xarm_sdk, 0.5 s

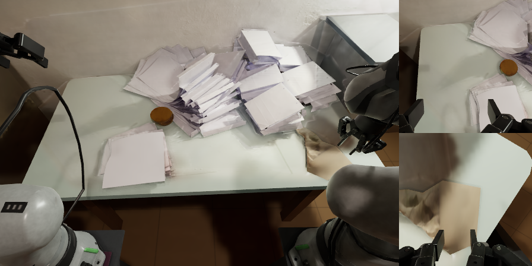R 301 -504 112, 1 -1 -100, -84 -53 -1, 40. L 351 401 404, 50 -2 -87, -2 -100 1, 88. Camera -107 -3 709, 62 -1 -78, -1 -100 0
right.set_servo_cartesian([301.3, -504.1, 111.9, -179.5, -0.7, -57.7])
right.set_gripper_position(384)
left.set_servo_cartesian([350.9, 401.1, 404.3, 179.2, -30.0, -0.8])
left.set_gripper_position(850)

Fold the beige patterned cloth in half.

right.set_servo_cartesian([304.5, -513.3, 99.1, -180.3, 0.3, -61.5])
right.set_gripper_position(388)
